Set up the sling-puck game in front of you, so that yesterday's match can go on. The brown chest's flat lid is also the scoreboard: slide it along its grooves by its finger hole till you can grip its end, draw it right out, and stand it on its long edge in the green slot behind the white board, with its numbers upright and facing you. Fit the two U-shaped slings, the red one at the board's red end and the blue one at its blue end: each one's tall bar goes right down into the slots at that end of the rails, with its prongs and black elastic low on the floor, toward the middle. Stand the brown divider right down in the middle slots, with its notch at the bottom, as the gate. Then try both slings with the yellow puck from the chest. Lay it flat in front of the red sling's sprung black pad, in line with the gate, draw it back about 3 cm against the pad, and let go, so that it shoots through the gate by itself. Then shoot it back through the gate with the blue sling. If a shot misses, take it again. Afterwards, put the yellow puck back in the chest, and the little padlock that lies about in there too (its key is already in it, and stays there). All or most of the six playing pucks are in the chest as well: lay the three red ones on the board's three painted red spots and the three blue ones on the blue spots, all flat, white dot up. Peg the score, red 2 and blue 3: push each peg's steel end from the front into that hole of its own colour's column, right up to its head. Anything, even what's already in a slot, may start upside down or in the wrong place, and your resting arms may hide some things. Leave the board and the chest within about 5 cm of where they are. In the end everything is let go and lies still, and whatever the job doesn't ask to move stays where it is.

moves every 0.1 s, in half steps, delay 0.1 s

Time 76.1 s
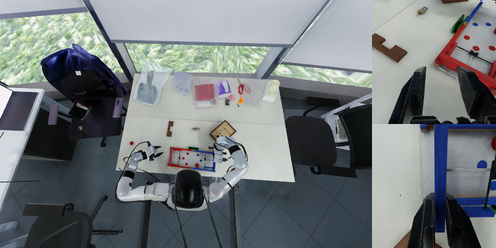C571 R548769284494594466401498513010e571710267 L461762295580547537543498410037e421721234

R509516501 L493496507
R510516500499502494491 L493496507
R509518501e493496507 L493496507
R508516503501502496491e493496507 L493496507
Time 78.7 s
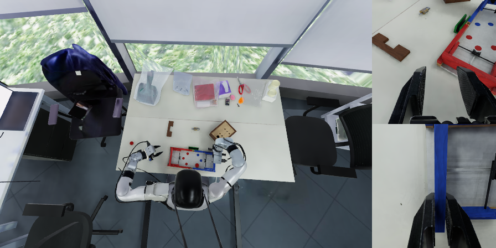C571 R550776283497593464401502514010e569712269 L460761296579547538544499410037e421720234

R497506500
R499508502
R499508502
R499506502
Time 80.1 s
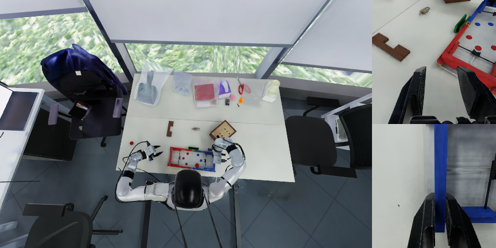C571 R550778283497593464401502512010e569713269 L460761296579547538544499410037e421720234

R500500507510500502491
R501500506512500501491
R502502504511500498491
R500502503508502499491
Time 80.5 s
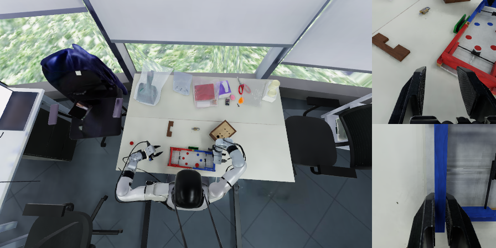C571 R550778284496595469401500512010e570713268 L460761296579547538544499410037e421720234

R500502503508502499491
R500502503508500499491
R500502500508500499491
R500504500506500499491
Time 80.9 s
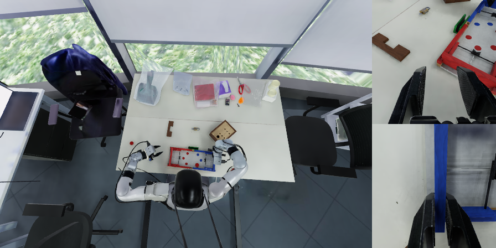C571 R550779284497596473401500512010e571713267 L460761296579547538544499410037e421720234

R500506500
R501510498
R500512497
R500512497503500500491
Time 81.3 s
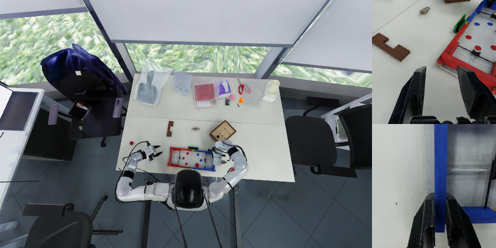C571 R550780284497597475401500513010e572713266 L460761296579547538544499410037e421720234

R498512499
R498510499
R500510497503500500491
R500512497
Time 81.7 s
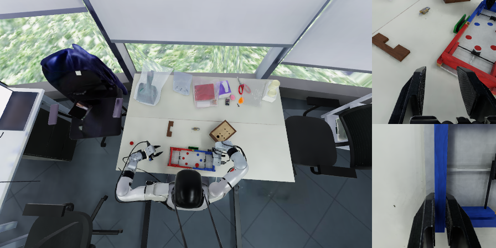C571 R550781284497597476401500512010e572714266 L460761296579547538544499410037e421720234

R500500500
hold
hold
hold
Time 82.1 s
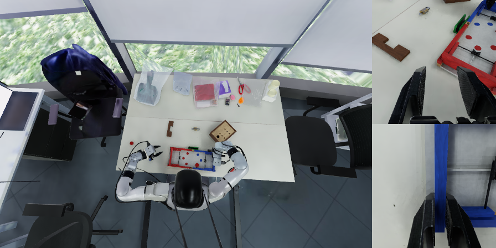C571 R550781284497597476401500511010e572714266 L460761296579547538544499410037e421720234

hold
R500502500500502500514
R500502500500502500512
R500502500500500500509
hold
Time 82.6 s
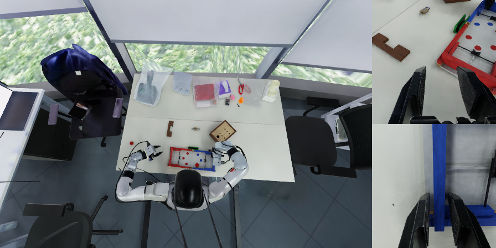C571 R549781284497597477401500512021e572713266 L460761296579547538544499410037e421720234

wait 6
R503482502
R503466507
R501444508503510500479
R500432507503516500479
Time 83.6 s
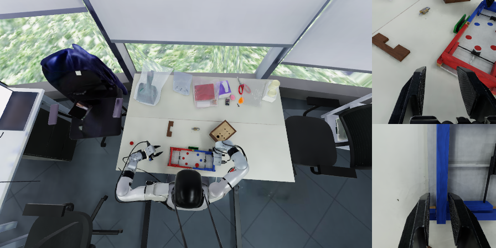C571 R550777286498597478401501513010e573711265 L460761296579547538544499410037e421720234

R503428510506530499491
R503430517510538500491
R499436526511542505491
R499442536511542508491
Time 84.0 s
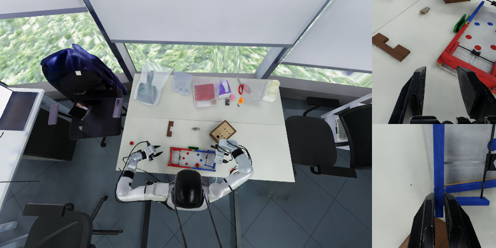C571 R552764289496599484405501532010e575705261 L460761296579547538544499410037e421720234

R500450549511542512491
R503452558512544514491
R503458566513544516491
R501462569515542518491
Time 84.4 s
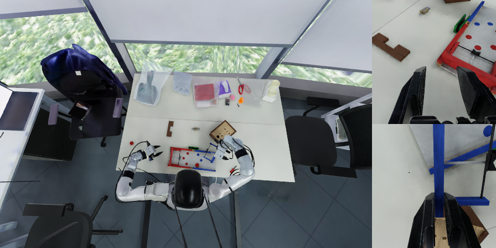C571 R553757297487599492416494554010e575703260 L460761296579547538544499410037e421720234

R501470569515542518491
R502474570515542518491
R502482567513542519491
R504488564512542518491
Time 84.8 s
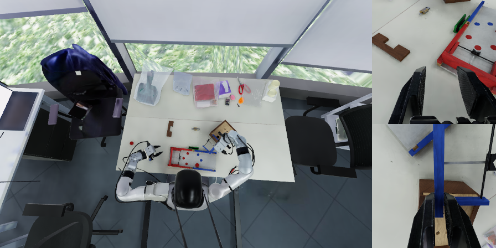C571 R554754308479598503432483571010e573703263 L460761296579547538544499410037e421720234

R502492543508530513491
R500494539508528513491
R499498536506526512491
R499500536506528512491
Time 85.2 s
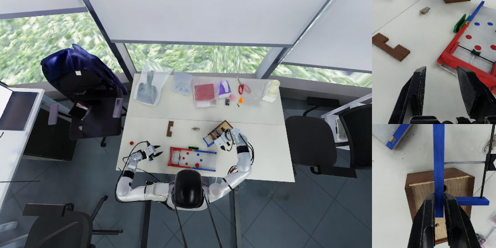C571 R556755314475596510447477581010e572705265 L460761296579547538544499410037e421720234

R498496528506520509491
R497500518505514506491
R495504514505508506491
R496508512504508505491
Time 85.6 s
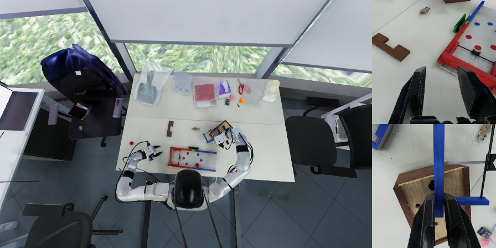C571 R556756317473595515455474586010e572706265 L460761296579547538544499410037e421720234

R498510510503506502491
R499508512503508502491
R500506510503506502491
R498502506
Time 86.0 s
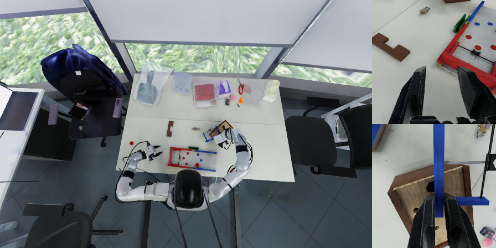C571 R556759318472595516459473587010e572707266 L460761296579547538544499410037e421720234

R498498506
R499498504
R499498504
R499496504
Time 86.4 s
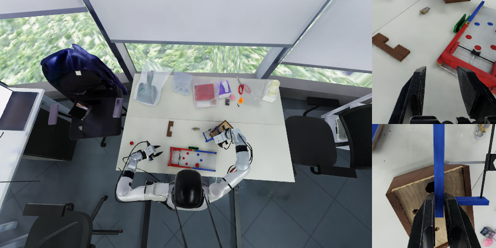C571 R556759318472594517459472587010e572707266 L460761296579547538544499410037e421720234

R499496504
R499496504
R499498504
R499498504
R500496503
R500496503
R499498504
R499498504
R500498503
R500496503
R500498503
R500498503
R500498503
R500496503
R500496503
R500496503
R500496503
R500498503
R500498503
R499498502
R499480502
R499462502
R491458481500490497491
R481462465497480498491
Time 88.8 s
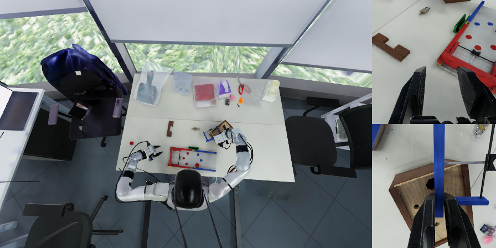C571 R556755318473595516458473587010e572705264 L460761296579547538544499410037e421720234

R474480443495468494491
R471496433491460491491
R472506429491456489491
R474510433490454490491
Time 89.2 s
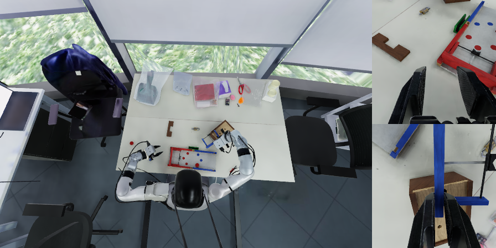C571 R552753307475597506441479578010e575702260 L460761296579547538544499410037e421720234

R478514438490454490491
R481516443490456490491
R486518446487456491491
R490518449487456491491
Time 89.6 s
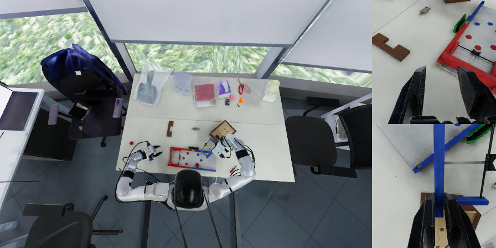C571 R549756297480598494422488561010e575702259 L460761296579547538544499410037e421720234

R493522454486456492491
R495524458485456494491
R499526463483456493491
R505526469483458493491
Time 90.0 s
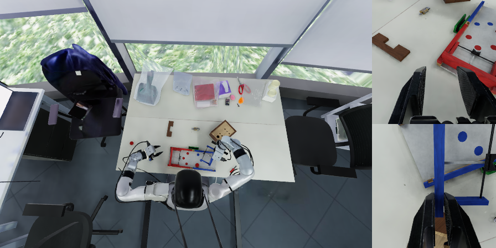C571 R548760289487597480408496539010e574704262 L460761296579547538544499410037e421720234

R510530475482458495491
R511530484483462496491
R509520491488474496491e476502527
R508516496494486498491e482494519
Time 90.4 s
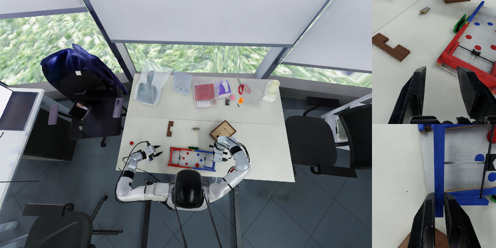C571 R549765286496595468402501518010e571706266 L460761296579547538544499410037e421720234

R510518497497492498491
R507520497
R503518500498496499491
R503516500498496499491
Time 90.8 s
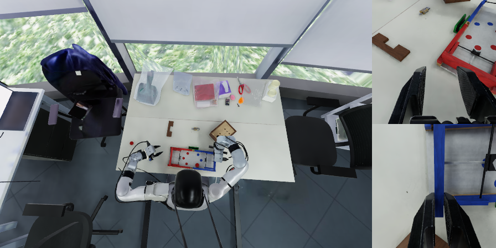C571 R550768285497594467401503515010e569707268 L460761296579547538544499410037e421720234

R502516501
R500510503
R499504502
hold
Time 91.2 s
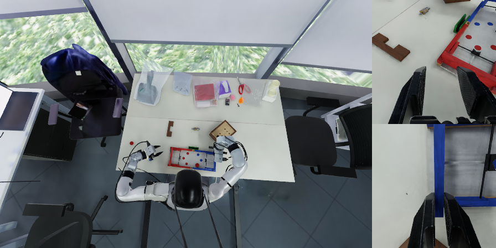C571 R550770285498594467401503514010e569708269 L460761296579547538544499410037e421720234

hold
hold
R499506502
R498512503503498500491
R499512504
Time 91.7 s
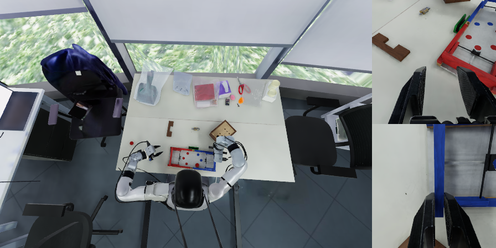C571 R550771285498594467401503513010e569708269 L460761296579547538544499410037e421720234

R500508503
R500506500
R500506500
R500508500
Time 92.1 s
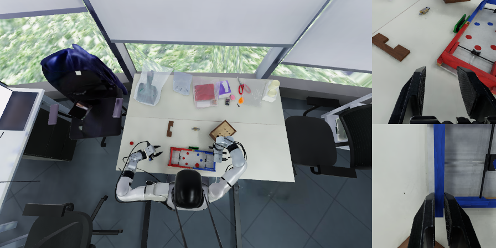C571 R550772286498595468401503513010e569709269 L460761296579547538544499410037e421720234

R500508500
R499508502
R499506502
R499506502
